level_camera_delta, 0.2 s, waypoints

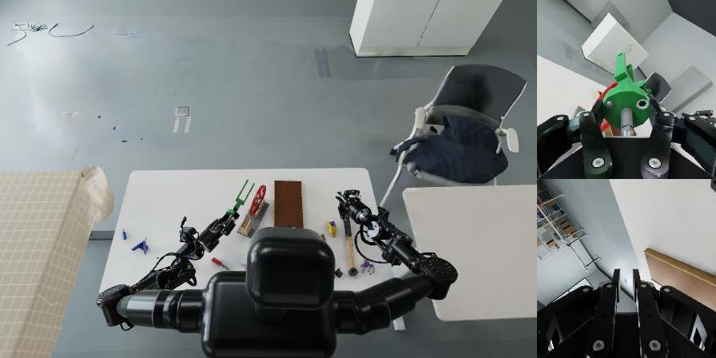R 317 1096 627, -32 51 80, -31 75 -59, 17. L -125 1085 529, 59 9 80, 61 -70 -37, 54. Camera 1267, 1 84 54, 100 -2 0

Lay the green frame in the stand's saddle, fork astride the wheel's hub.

R500500500500500500499 L531500480481500481460
